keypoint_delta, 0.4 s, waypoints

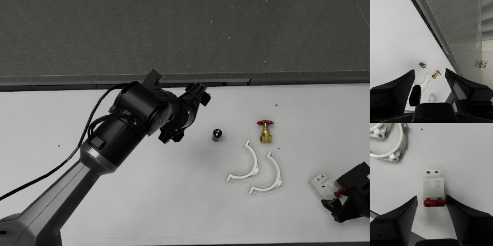R 402 686 79, -18 94 28, 87 2 49, 60. L 5 495 250, 27 85 46, 58 -53 62, 72. Camera 726, -2 91 41, 100 2 0

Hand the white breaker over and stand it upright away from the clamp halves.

R500511503511501506492499496 L500500500502497503497502497
